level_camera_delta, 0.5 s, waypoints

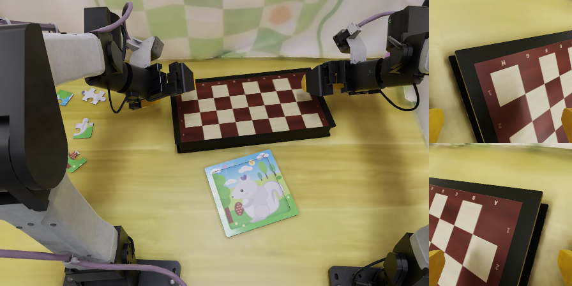R 221 514 454, -62 66 43, 78 46 43, 92. L -105 506 427, 55 75 36, 83 -54 -13, 94. Camera 582, -2 86 51, 100 2 0

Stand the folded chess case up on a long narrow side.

R492522498504495506501 L507523498500501496500
